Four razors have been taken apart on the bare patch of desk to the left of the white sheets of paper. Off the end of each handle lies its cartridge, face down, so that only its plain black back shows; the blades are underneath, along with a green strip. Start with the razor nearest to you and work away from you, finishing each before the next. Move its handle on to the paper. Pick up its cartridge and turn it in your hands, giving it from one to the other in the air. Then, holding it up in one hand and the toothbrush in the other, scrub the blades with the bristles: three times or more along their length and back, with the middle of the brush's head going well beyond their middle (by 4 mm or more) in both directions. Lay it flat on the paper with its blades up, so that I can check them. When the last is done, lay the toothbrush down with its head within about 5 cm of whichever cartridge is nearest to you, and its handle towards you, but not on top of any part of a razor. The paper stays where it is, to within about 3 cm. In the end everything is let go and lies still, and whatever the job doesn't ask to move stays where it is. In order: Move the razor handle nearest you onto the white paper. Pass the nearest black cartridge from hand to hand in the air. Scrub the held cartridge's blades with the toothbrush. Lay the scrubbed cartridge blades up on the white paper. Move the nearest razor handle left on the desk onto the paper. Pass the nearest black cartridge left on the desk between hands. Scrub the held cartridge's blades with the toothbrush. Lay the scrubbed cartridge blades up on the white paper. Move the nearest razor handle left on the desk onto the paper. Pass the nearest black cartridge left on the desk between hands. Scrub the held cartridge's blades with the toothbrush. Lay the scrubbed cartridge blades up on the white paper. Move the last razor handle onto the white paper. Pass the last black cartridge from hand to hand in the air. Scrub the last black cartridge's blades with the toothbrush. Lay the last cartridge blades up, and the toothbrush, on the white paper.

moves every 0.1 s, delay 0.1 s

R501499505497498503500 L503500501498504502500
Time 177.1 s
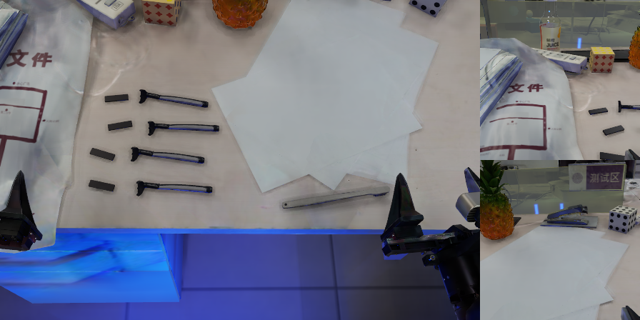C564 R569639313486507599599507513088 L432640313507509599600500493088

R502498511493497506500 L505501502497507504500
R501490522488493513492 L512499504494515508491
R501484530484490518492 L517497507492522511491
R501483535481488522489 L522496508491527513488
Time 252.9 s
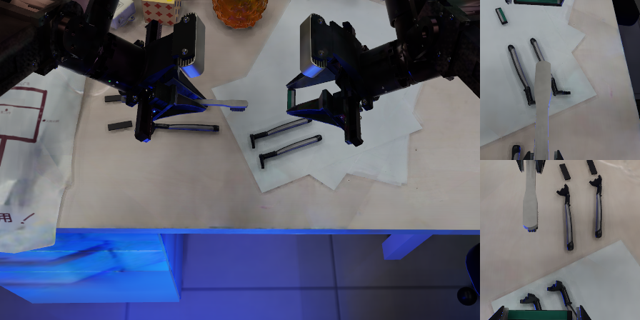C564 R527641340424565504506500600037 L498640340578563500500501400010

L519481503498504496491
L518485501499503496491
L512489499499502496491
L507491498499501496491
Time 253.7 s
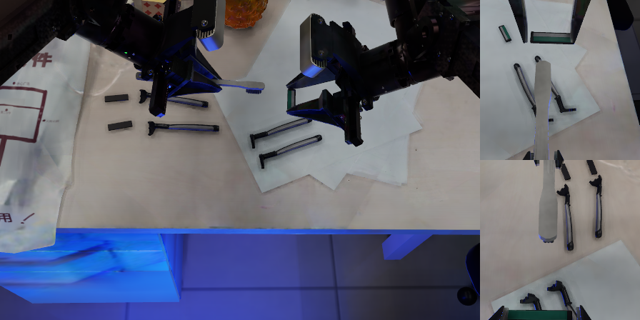C564 R527641340424565504506500600037 L503636343577563497496499400010

L504492499500502496491
L503494499500501497491
L502497499
hold
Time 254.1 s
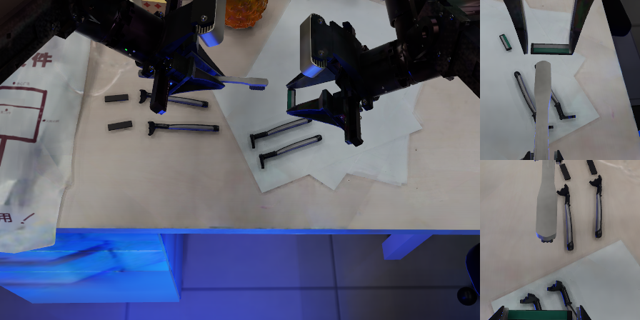C564 R527641340424565504506500600037 L503634343579561496496499400010

hold
hold
L508501499
L517501498501501501491
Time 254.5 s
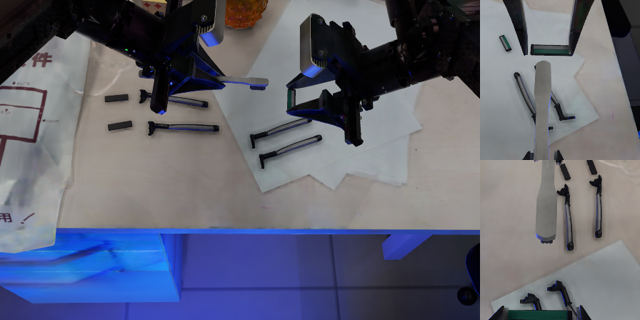C564 R527641340424565504506500600037 L504634343580560496496499400010

L521504497
L520507498502500503491
L517508501503499503491
L517510502503499503491
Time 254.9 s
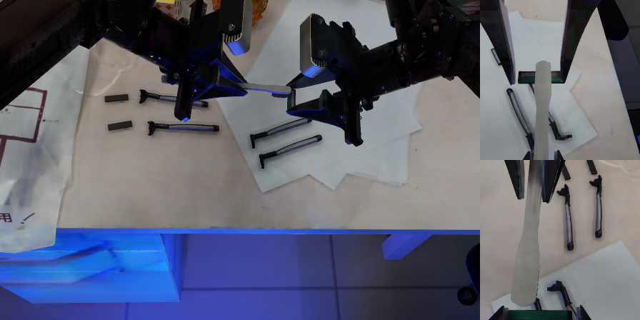C564 R527641340424565504506500600037 L512634341579561495493501400010

L511510504502498502491
L505511504
L500509507
L500508509
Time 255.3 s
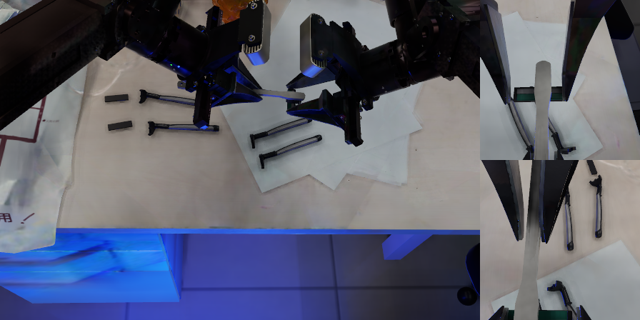C564 R527641340424565504506500600037 L516637341579562496493502400010

L499506511
L499505513
L498505506
L497505500
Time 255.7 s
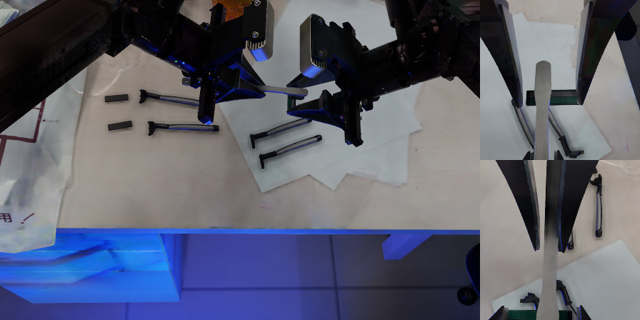C564 R527641340424565504506500600037 L517638343579561496493502400010

L496505494
L495505490500499503491
L495505489500499503491
L497504489500499503491
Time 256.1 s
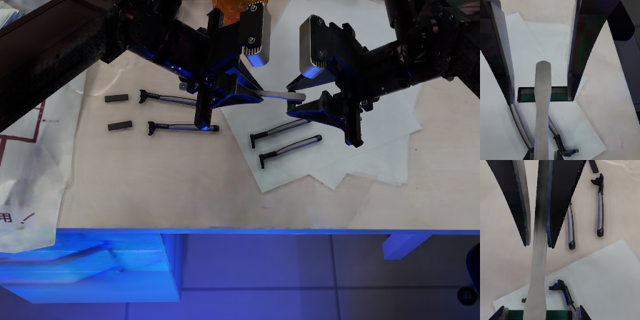C564 R527641340424565504506501600037 L516638341579561496493502400010

L497504494500498503491
L497504499500498503491
L498504506500498503491
L498504511500499503491
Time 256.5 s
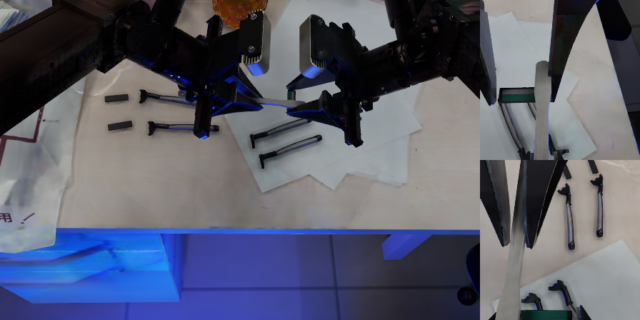C564 R527641340424565504505501600037 L516638338579561496493502400010

L498505515500499503491
L497505516501499503491
L496505513501499503491
L496506510500499503491
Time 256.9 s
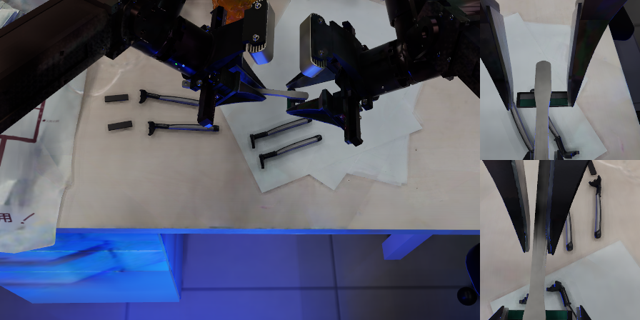C564 R527641340424565504505500600037 L517638342579561496493502400010

L497506504500499503491
L497506500500499503491
L496506494501498503491
L494506491501498503491
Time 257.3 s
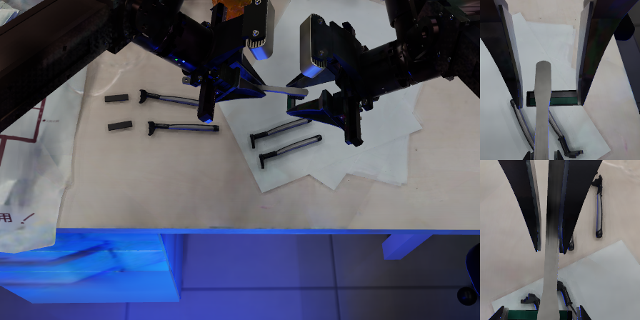C564 R527641340424565504505501600037 L517638343579561495493502400010

L495505489500498504491
L496505489500498503491
L497505494500498503491
L497505500501498503491
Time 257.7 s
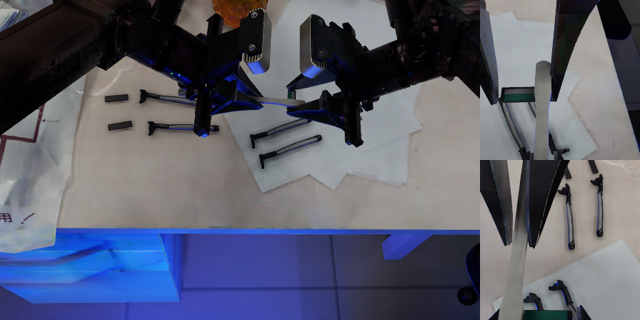C564 R527641340424565504506501600037 L516638338579561496493502400010

L498505506500499503491
L498505510500499503491
L498505514500499503491
L497505516500499503491
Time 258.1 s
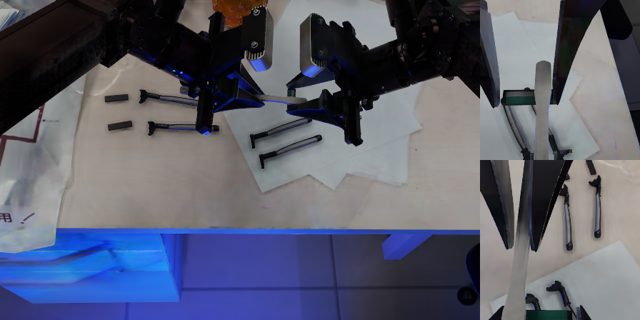C564 R527641340424565504506500600037 L517638340579562496493502400010

L497506514501499503491
L496506511501499503491
L496506504500499503491
L496506499500499503491
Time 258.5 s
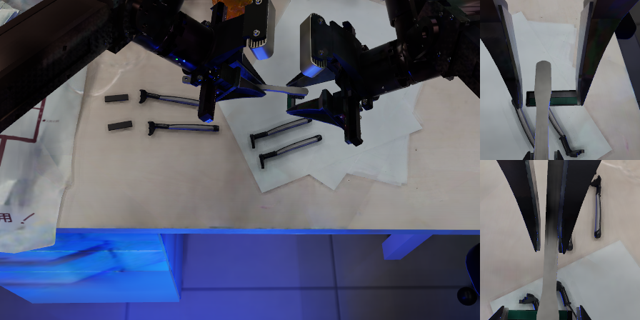C564 R527641340424565504506500600037 L517638343578562496493502400010

L496506494500498503491
L495506490500498504491
L495506489500498504491
L496505489500498503491
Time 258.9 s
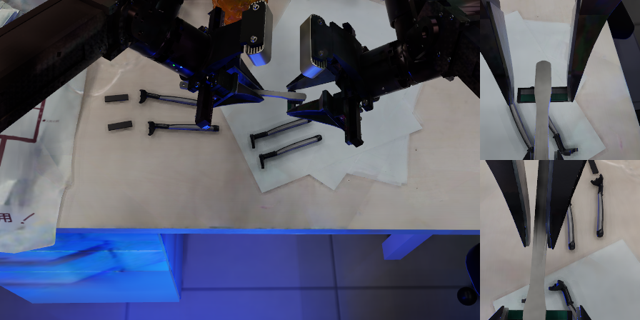C564 R527641340424565504506501600037 L516638341579562496493502400010

L496505494501498503491
L497505499501498504491
L498505506500499504491
L498505510500499503491
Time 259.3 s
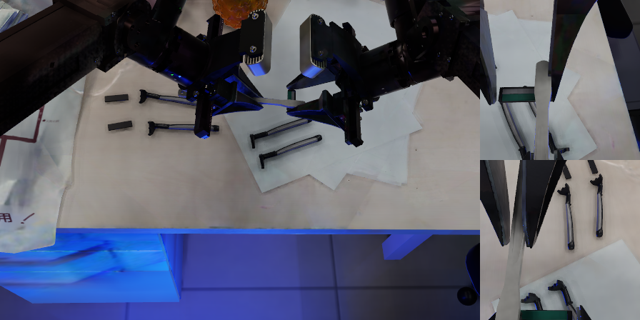C564 R527641340424565504506501600037 L516638338578562496493503400010

L498506514
L497506516
L496506514500499503491
L496506511500499504491
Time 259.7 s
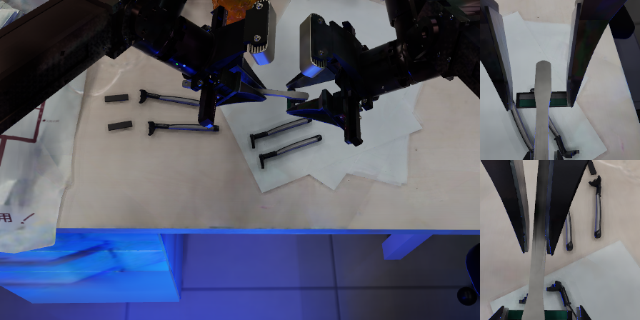C564 R527641340424565504505500600037 L517638342578562496493502400010

L496506504500499504491
L496506499500498503491
L495506494501498503491
L494506491501498504491
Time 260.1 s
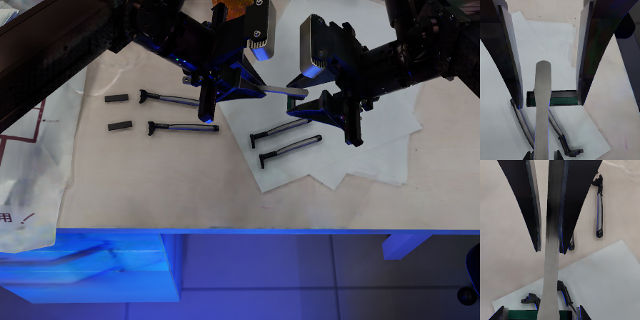C564 R527641340424565504505501600037 L517638343578562495493502400010

L495506490500498504491
L496506489500498504491
L496506494500498504491
L497505499500498504491
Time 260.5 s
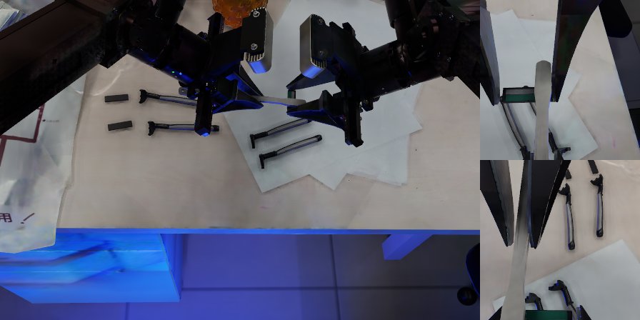C564 R527641340424565504506501600037 L516638339578562496493502400010

L497505506500499503491
L497506510500499503491
L498506514500499503491
L498506516500499503491
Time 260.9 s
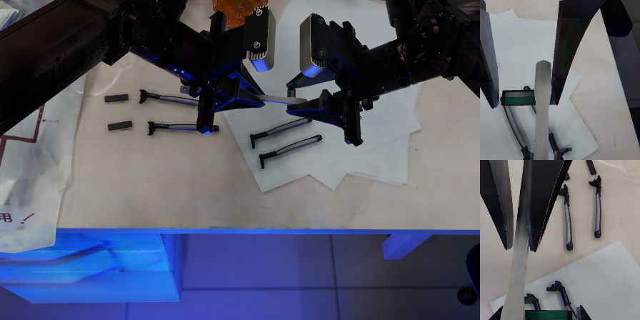C564 R527641340424565504506500600037 L517638340578563495493502400010

L496506514501499503491
L496506511501498503491
L496506504500498503491
L496506499500498503491
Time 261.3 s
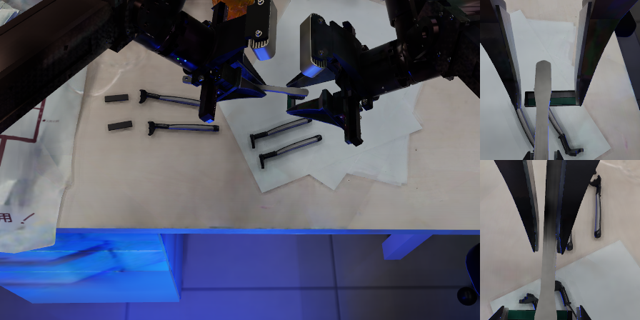C564 R527641340424565504506500600037 L517638343578563496493502400010

L495506496500499503491
L494506494500498504491
L495506497500498504491
L496506500500498504491
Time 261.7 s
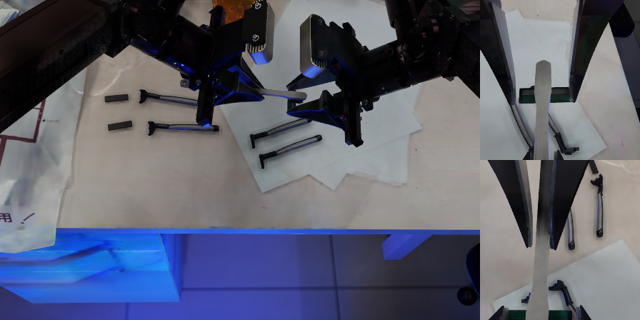C564 R527641340424565504506501600037 L517638341578563496493502400010

L496506501500498503491
L496506501500498503491
L496506501500498504491
L496506501500499504491
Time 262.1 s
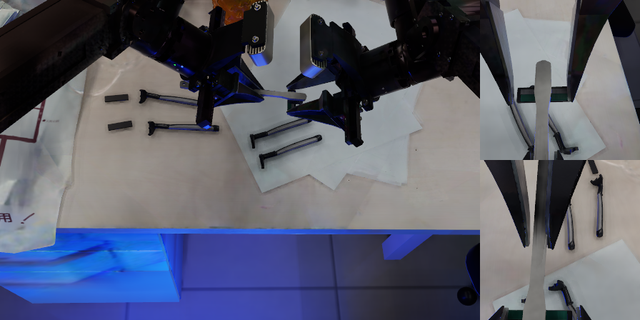C564 R527641340424565504506501600037 L516638341578563496493502400010

L496506501500499504491
L497505500
L498505501
L498505501
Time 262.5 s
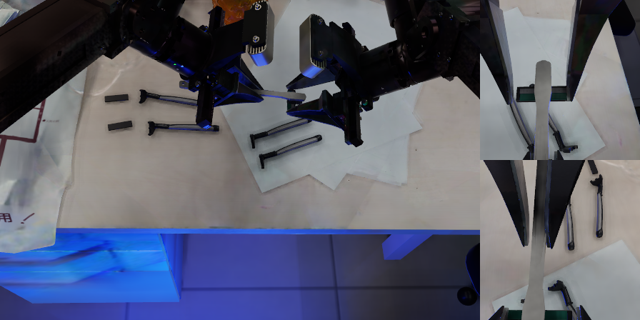C564 R527641340424565504505501600037 L516638341577563496493502400010

L498504501
L498504501
L498504501
L498504501
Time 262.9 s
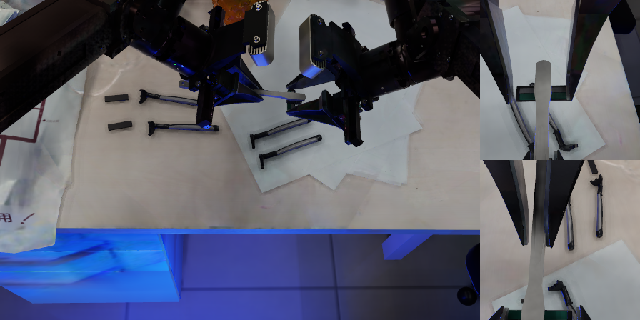C564 R527641340424565504505500600037 L516638341577564496493502400010

L498504501
L499503501
L499503501
L497498501
L495493501
L485490498
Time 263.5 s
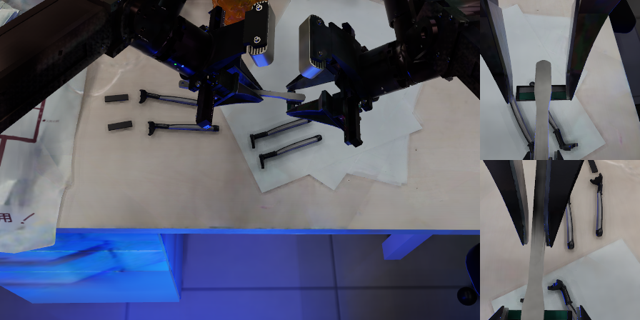C564 R527641340424565504505500600037 L516638341576565496493502400010

L477488495
R505504505500506500490 L472500487501498497491
R511508510500512500490 L476510479502498494491
R523520519498524498490 L490515474504498488491
